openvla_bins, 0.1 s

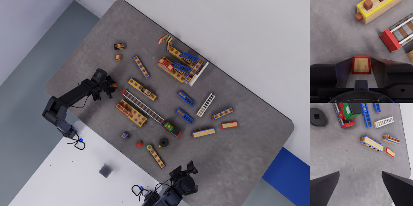R 163 324 1311, 34 -45 82, 69 -48 -55, 76. L -243 -108 1529, 48 -3 88, 32 94 -14, 31. Camera 1526, -1 -13 -99

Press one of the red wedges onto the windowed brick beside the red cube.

128 128 128 128 128 128 221 131 130 110 136 133 133 0
